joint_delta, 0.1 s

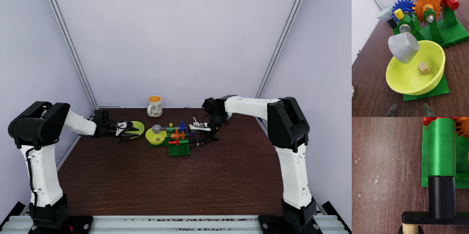R joints 30 122 98 -63 -30 -64, 323 -120 89, -21 46 -86, 98 12 -18, 13. L joints -7 115 56 17 62 66, 405 205 87, 25 -91 -33, -89 -9 -44, 26. Camera -171 6 665, 77 -1 -63, 0 -100 1

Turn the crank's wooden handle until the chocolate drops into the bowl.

R491509515573521506497 L500500500500500500499
